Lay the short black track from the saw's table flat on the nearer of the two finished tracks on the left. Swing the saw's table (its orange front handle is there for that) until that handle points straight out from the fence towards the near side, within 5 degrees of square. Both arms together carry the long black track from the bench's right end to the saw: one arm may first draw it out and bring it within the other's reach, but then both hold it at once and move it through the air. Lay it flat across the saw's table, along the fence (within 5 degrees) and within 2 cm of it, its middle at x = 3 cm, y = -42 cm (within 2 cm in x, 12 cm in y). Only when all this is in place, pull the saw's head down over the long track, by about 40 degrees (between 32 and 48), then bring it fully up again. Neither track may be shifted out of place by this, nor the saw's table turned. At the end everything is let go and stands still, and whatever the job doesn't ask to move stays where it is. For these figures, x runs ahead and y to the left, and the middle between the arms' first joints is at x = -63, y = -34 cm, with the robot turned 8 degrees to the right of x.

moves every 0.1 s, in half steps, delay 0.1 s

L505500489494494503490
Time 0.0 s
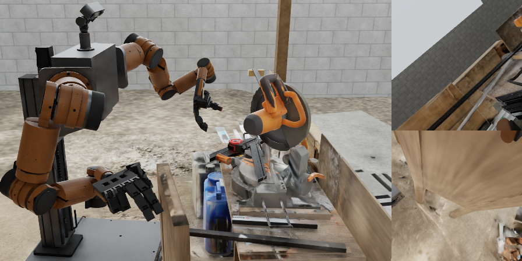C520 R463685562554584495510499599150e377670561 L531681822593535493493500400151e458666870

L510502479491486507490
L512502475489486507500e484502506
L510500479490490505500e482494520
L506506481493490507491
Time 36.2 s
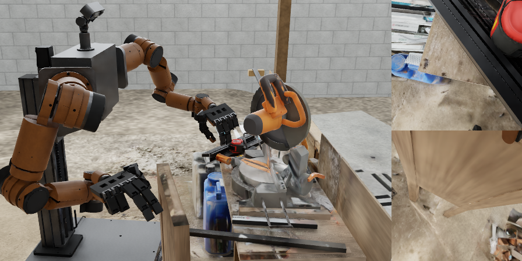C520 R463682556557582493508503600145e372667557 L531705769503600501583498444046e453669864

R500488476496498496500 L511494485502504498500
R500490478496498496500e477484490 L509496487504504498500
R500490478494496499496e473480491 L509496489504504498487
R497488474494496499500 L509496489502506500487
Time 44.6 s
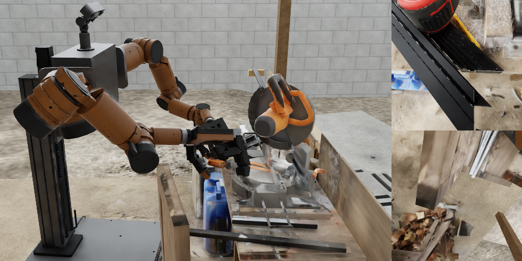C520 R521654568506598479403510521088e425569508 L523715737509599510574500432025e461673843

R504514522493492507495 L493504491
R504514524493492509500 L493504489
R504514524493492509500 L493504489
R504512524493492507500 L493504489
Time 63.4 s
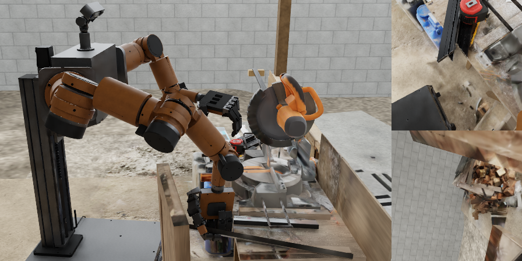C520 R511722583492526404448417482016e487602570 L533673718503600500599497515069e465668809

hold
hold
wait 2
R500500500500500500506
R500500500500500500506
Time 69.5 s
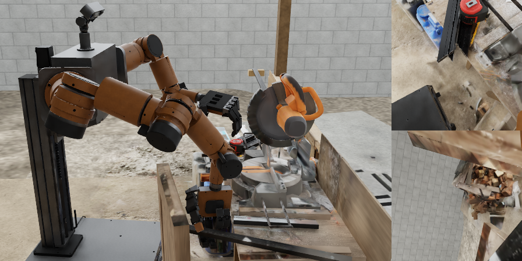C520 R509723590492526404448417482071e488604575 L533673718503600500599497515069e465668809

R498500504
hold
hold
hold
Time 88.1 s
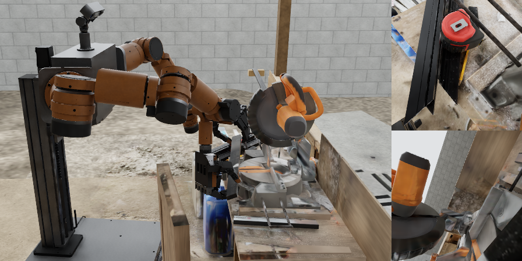C520 R541691622598517510519408466012e485585591 L551691739521598495598479506037e470667843

R508502519500504496500e493500531 L520502520502502498500
R506502516e495498527 L516502515
R507500513498500496500 L518502514500502498500
R508504515500502496500 L522504516500504498500
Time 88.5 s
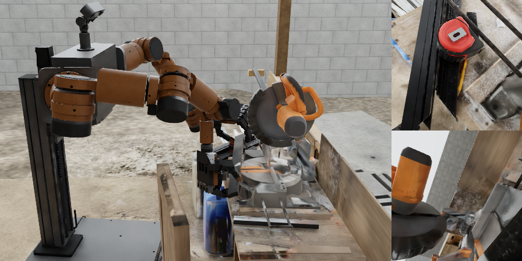C520 R543691626599514508516407466012e484586597 L554691743522597495598478504037e472665847

R508504517500504498500 L524504518
R508504517500504498500 L522504518500502496500
R508506519500502496500 L522506516
R508506517500502496500 L524506518502502498500
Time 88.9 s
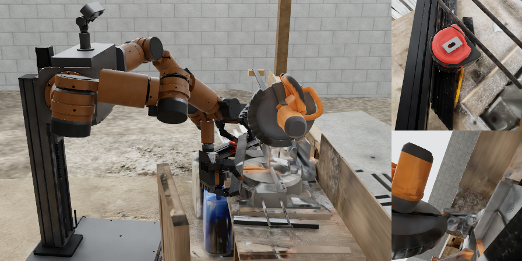C520 R545692630599512506513407466012e484588601 L559693746523597493597477502037e475661851

R505504512 L515502511
R507504511500502498500 L517502510502502496500
R509506513500504496500 L521506512500504496500
R508506515 L524506516
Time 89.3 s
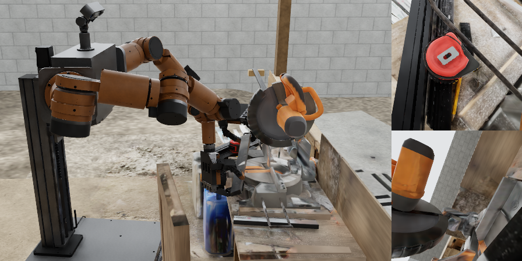C520 R546693633599510504510407466013e483591606 L563694749525597493597475500037e478658853

R508506517498502496500 L524506516502502498500
R510508515498504496500 L524506514502504496500
R510508515500504496500 L525506513
R503504510 L517502510
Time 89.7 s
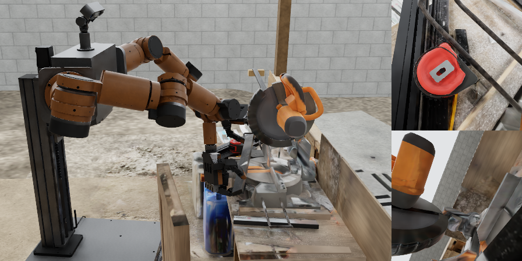C520 R549694636600507502507406467012e481595611 L568695752526596492596474498037e482654855

R503510510 L511508509500502498500
R509518511 L513516509
R507520511500502498500 L517518510
R503514508 L513512509
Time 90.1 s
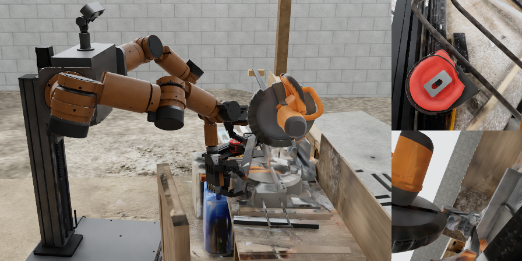C520 R550697639600505500505406466013e480599615 L571698754527596492596473497037e484652855

R500516504 L504512504
R500520502 L502518500
R500514500500500500514 L502514500503502506500
R500506500500500500514 L502508500505502514500
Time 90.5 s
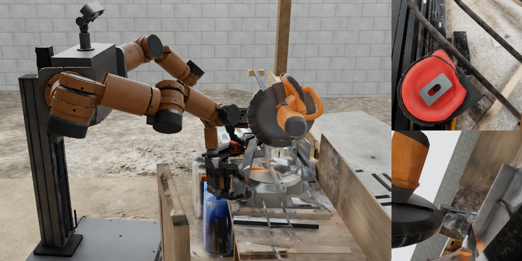C520 R551700639600505500505406467017e479602617 L572701755526596492596474497037e484652854

R500502500500500500516 L504502500506500516500
R500502500500500500513 L504502500504500516500
R500504500500500500516 L502502498504500516500
R500504500500500500512 L502502498506500516500
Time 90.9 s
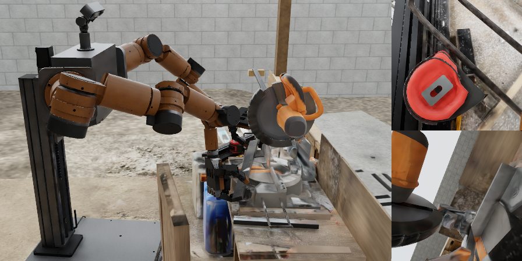C520 R551701639600505500505406466044e479603617 L572703755514599496599486495037e486649854

R488502499 L502500498501500508500
R476500498
R474498497
R474500499
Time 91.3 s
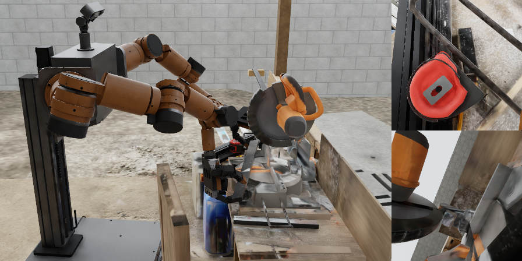C520 R547701639600505500505406466051e479601615 L573703754509600497599491495037e487649854

R480500498
R478500498 L500500502500500500513
R474500499 L500500504500500500513
R474498499
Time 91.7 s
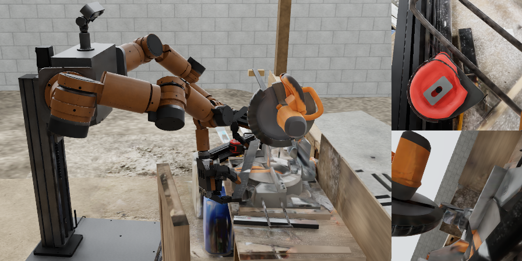C520 R542701639600505500505406466051e480598614 L573703755509600497600491495047e487649854

R476498498 L500500504
R476500498 L498500504
R484500498
R489492495 L500500502500500502514
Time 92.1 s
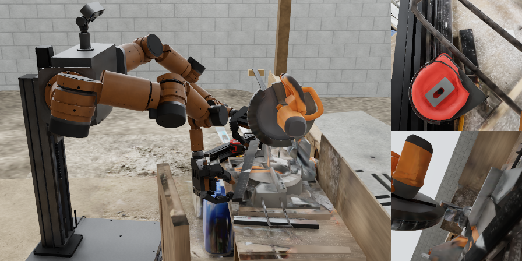C520 R536701639600505500505406466051e480596612 L573703755509600497599491495049e487648855

R487482491 L500500502500500500514
R485480489
R487480489
R487480489
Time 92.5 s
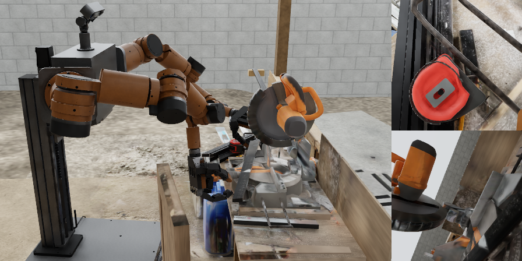C520 R533698637600505500505406466051e481591610 L573703755509600497599491495063e487648855

R491486491
R495484490 L500490500
R493478489 L498480498
R495476488 L496478498
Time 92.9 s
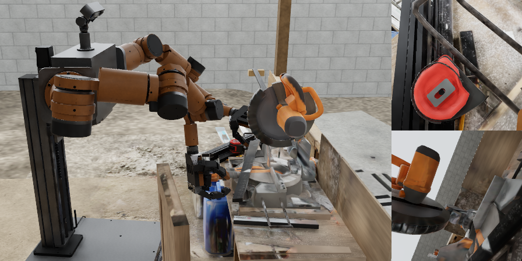C520 R531694635600505500505406466051e481587608 L573701755509600498599491495063e487649855

R495476488 L496480498
R493476487 L496480498e486516501
R495476486 L496478498e486518499
R495476488 L496478498
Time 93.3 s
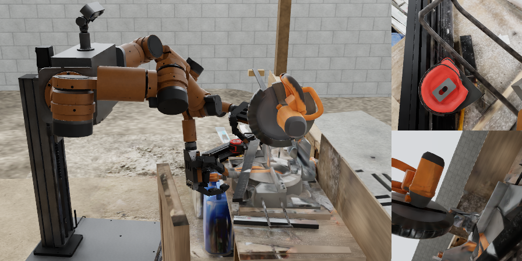C520 R529689632600505500505406466051e481582605 L572697755509600498599491495063e485651856

R497486492 L498488498
R500496498 L491492493500498502500
L483490488500496502500
L476490480496496504500
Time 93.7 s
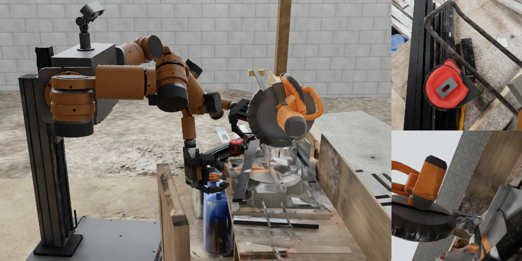C520 R529686631600505500505406466051e481579603 L571694754509600499600491496063e484652855

L478490482
L478488480498496502500
L484490485
L482496484500498500500
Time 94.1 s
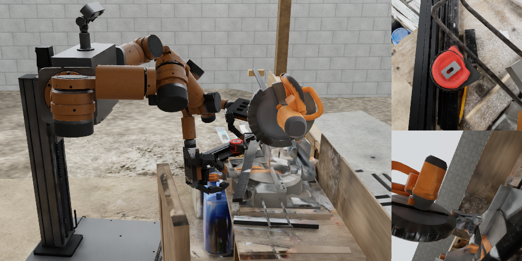C520 R529686631600505500505406466051e481579603 L566691751507600498600493500063e484652854

L480498482500496500500
L478498478498496502500
L480500480500496502500
L480500480500496502500
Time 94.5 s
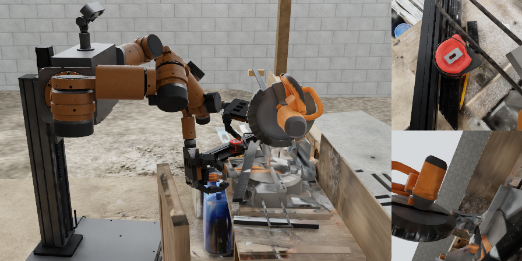C520 R529686631600505500505406467051e481579603 L562691747507600499600493503063e484653851

L478498480498496502500
L478498480498496502500
L480500480500496502500
L480500480
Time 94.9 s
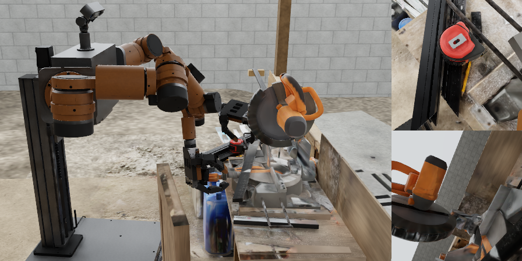C520 R529686631600505500505406467051e481579603 L558691743505600499600495506063e484655846

L478498480500496500500e485520475
L480500482500494502500e485522473
L478500480
L478498480498496500500
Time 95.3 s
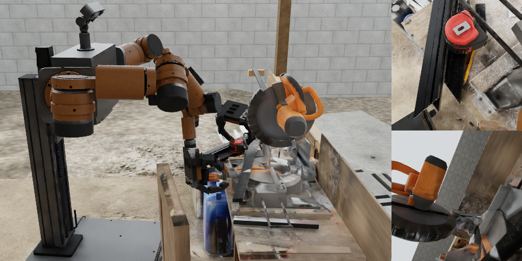C520 R529686631600505500505406467051e481579603 L553691739505600500599495509063e482659841

L480500480498494500500
L480502480500496502500
L480500480500496502500
L478498480500496502494
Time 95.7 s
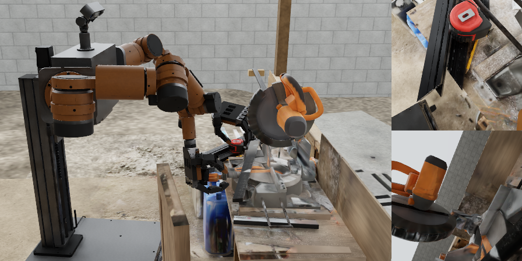C520 R529686631600505500505406467051e481579603 L549691735504600499599496513063e479661835

L478500482500496502494
L480500480
L480500480500496502500
L480498482500494502500
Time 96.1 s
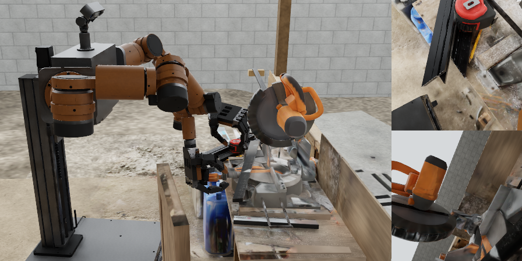C520 R529686631600505500505406467051e481579603 L544691731503600500599497516057e477663829

L478498480
L480500480498496500500
L480500482500494502500e477514468
L480502482
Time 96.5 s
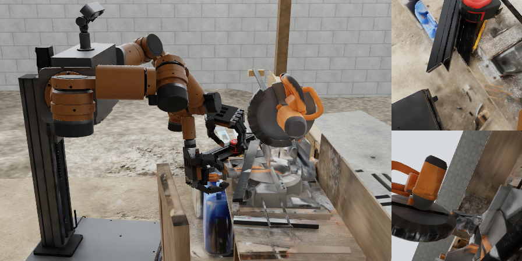C520 R529686631600505500505406467051e481579603 L540690727502600500598498519057e474665823

L482502478498496502500
L482502480
L482502480500496500500
L482504480500494500500
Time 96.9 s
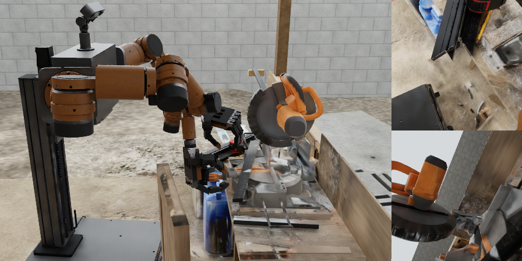C520 R529686631600505500505406467051e481579603 L536691723501600500597499522057e470667817

L482502480
L486502483500498502500
L489502487
L495504486
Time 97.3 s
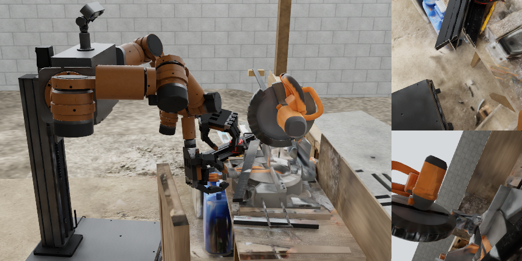C520 R529686631600505500505406467051e481579603 L532692719500600500597500525057e467667811

L501508488500498500500
L501508488
L501508490
L503506492
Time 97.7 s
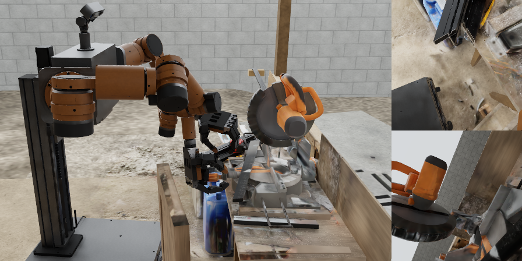C520 R529686631600505500505406467051e481579603 L532693716500600500597500526057e466667808

L501506492
L501506492
L501506494
L501504494
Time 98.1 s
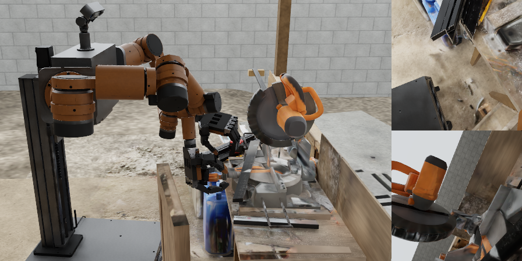C520 R529686631600505500505406467051e481579603 L532695714500600500597500526057e466667807

L501504494
L502502496
L500502496
L500504496
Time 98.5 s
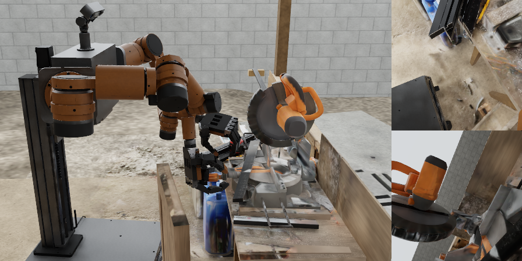C520 R529686631600505500505406467051e481579603 L533696713500600500597500526057e466666806

L502504496
L502502496
L500502496
L500502498
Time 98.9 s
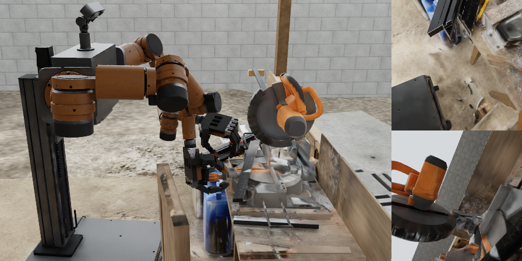C520 R529686631600505500505406467051e481579603 L533696712500600500597500526057e466666805

L502502498
L502502496
L500502496e512492497
L500502496e512492497
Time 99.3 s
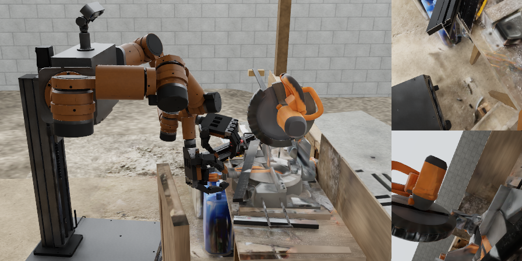C520 R529686631600505500505406467051e481579603 L533697712500600500597500526057e466666805

L502502496
hold
hold
hold
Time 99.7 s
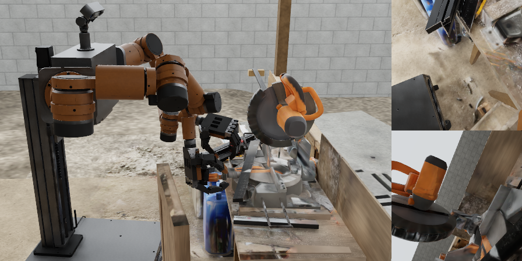C520 R529686631600505500505406467051e481579603 L533698711500600500597500526057e467665804

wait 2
R502490502504504500500 L508506499
R505478506510508501500 L516512496
R507474505512508501500 L518514498
R507474505510508499500 L518514498
R507474507510510499500 L518512498
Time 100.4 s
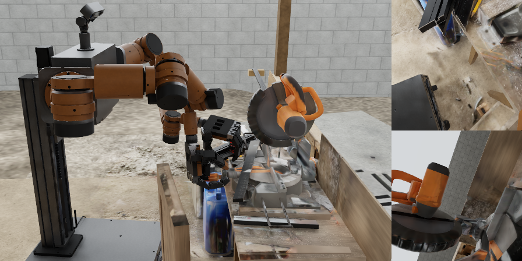C520 R530682632600505495503408460051e481576600 L536700710500600500597500526057e468664804

R504482504508506499500 L512508499
R504482504508506499505 L512504499
R505476508510508499505 L516500500
R507474507512508499500 L518500500
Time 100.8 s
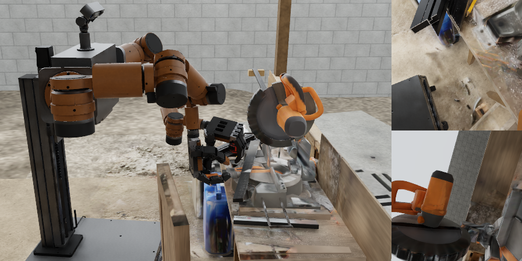C520 R531677633599505490500411454055e481573597 L539702710500600500597500526057e469663803

R507474505512508501500 L518502500
R505474508512508501500 L518500500
R502486504508504499500 L512500501
R504486504508504499500 L512500501
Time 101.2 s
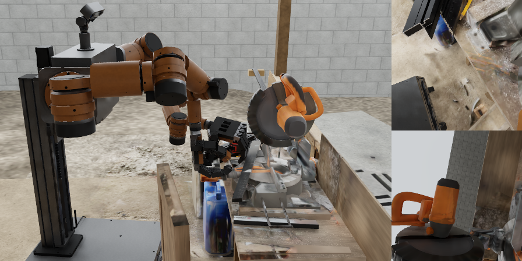C520 R532672635599506485497416446056e480570593 L543702710500600500597500526057e471662803

R507476507510508499500e493480493 L516500500
R507474507512508499500e491478493 L518500500
R507474505512508499500 L520502500
R505474506512510499500 L520500500
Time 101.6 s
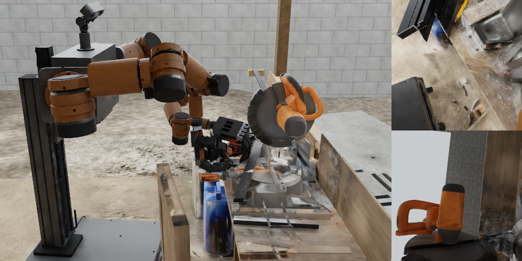C520 R533667636598507480493421440056e479567590 L546702710500600500597500526056e472661802

R505474508512508499500 L518500502
R507474507512508499500 L520500502
R507474505512510499500 L520500500
R507474505512508499500 L520502500
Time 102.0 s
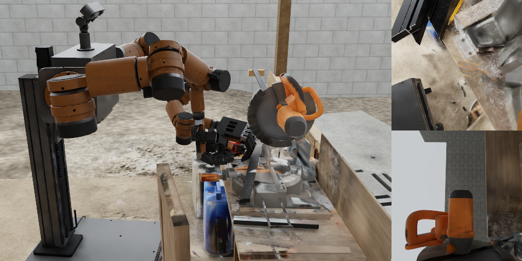C520 R534661638596508474488427433056e478564587 L550702710500600500597500526054e474660801

R505476508512506499500 L518502500
R505476506512508499500e489480491 L514500503
R507476505512510499500e487478493 L510500501
R508474503512510497500 L510500501
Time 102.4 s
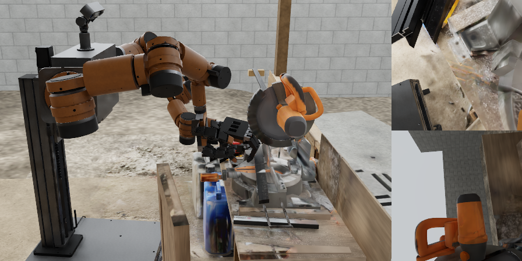C520 R535656639594510469483433427056e477561584 L554702710500600500597500526056e475658801

R507474505512508497500 L510500501
R505478506510506499500 L510500501
R505478506512508499505 L510500501
R507476505514510499505 L510500501
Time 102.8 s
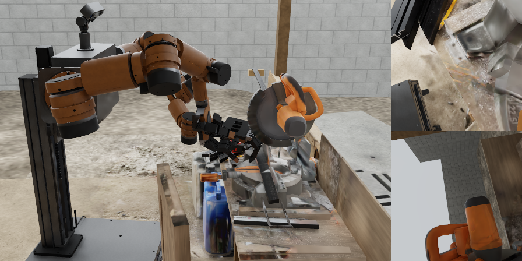C520 R537651640592512464477440423058e475558581 L556702709500600500597500526056e476658800

R507476505514510499500 L510500501
R507474505514510499500e489482491 L510500503
R504480504508506499500e488484497 L508502503
R506480501508508499500 L504502502
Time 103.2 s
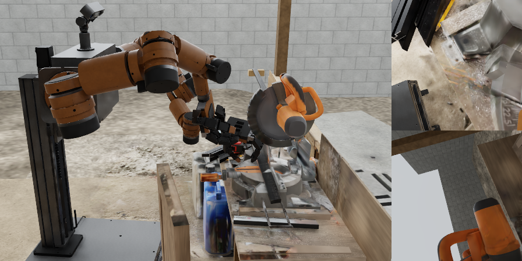C520 R538645642590515458471449419060e474556577 L558702709500600499597500525056e477657800

R507476505514510499500
R507474505514510499500
R507474505514510499500
R504484504508506499500
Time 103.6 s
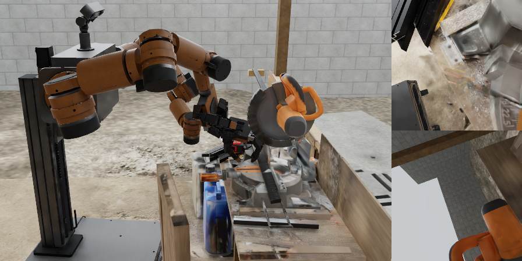C520 R539640643587519453465457417060e473554575 L558702709500600500597500525055e477657800

R504488502506506499500 L490496505
R506484503510508499500 L479492508
R506482503512508499500 L475492507
R504480504512508499500e489486493 L475492507
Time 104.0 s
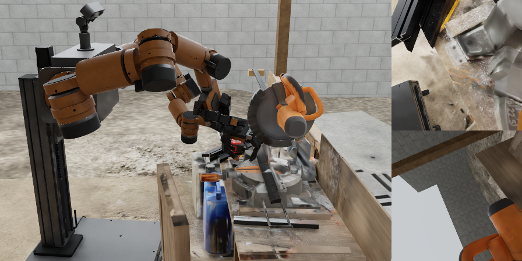C520 R541636644583522450459464416060e472553573 L554700711500600500597500526057e476658802

R504480504512508499500e487486495 L475492507
R504488500506506499500 L484494504
R504490502506506499500 L489492509
R504486504510508499500 L488488517
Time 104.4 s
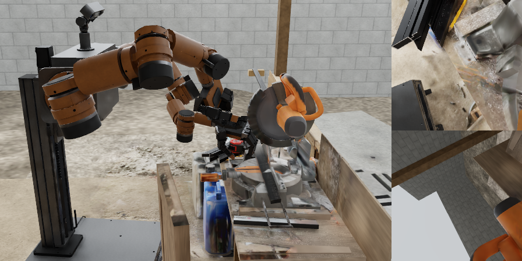C520 R541633644581525447455470416060e470552571 L551699712500600500597500526057e475660804

R504484504510506499500 L488488517
R506484503508506501500 L488488517
R506484501510508501500 L488486519
R504486502510508499500 L488488517
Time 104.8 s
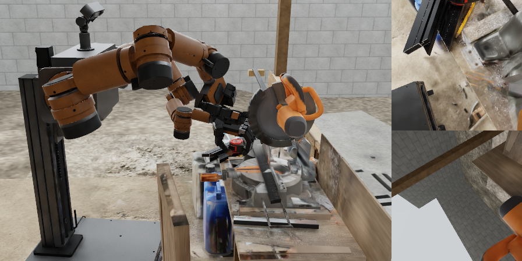C520 R542630645578529445450476417060e470551570 L548695716500600500597500526057e475662808

R504488502508506499505 L492488519
R504488504506506499505 L494486521
R504488504506506499500 L494486523
R504488504508506499500 L496486522
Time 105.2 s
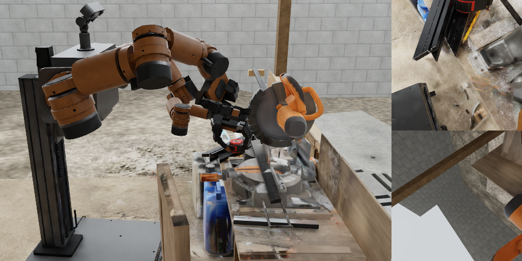C520 R543627646575532442446481418065e469551568 L546692720500600500597500526057e475663812

R502488502508506501500 L496488522
R504488502508506501500 L496486522
R504488504508506499500 L496486522
R502492502506504499500e492492501 L496490517e491508511
